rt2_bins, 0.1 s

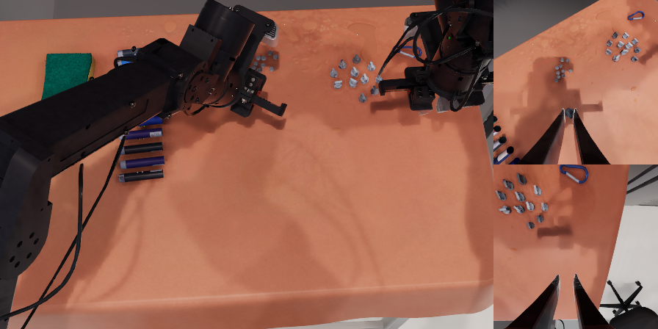R 392 -277 82, 6 -1 -100, 3 -100 2, 17. L 449 -23 60, 44 -32 -84, -56 -83 3, 11. Camera -31 -9 850, 42 -2 -91, -4 -100 0

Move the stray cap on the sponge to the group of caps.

0 119 115 132 128 125 120 196 127 108 127 127 125 120 255
